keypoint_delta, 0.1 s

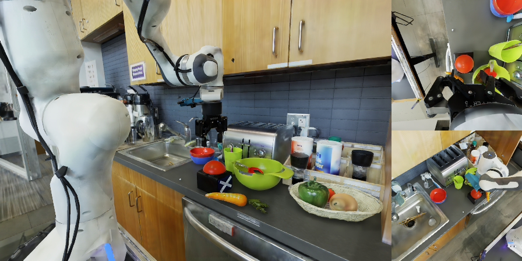R 56 194 709, -1 100 3, 79 -1 61, 77. Camera 382, -1 19 98, 100 4 0

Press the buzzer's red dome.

R493484491496499491512500499
